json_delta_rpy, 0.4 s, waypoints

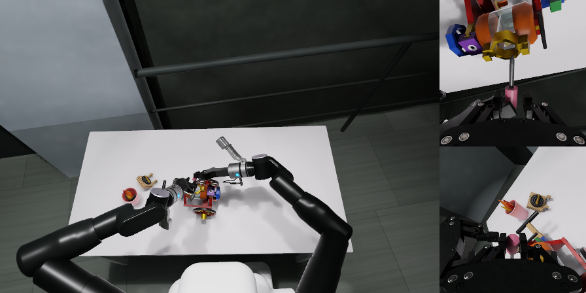R 468 61 236, 10 92 -38, 57 -36 -73, 15. L 437 90 243, 54 -32 -78, 47 88 -4, 23. Camera 50 -2 1277, 46 -3 -89, -6 -100 0

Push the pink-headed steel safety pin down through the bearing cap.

{"right": {"position": {"x": -9.1, "y": -9.9, "z": 22.9}, "rotation": {"roll": 0.7, "pitch": -10.7, "yaw": 3.7}, "grip": 0.00}, "left": {"position": {"x": 7.1, "y": 27.8, "z": -8.5}, "rotation": {"roll": -4.7, "pitch": 5.7, "yaw": 13.4}, "grip": 0.42}}
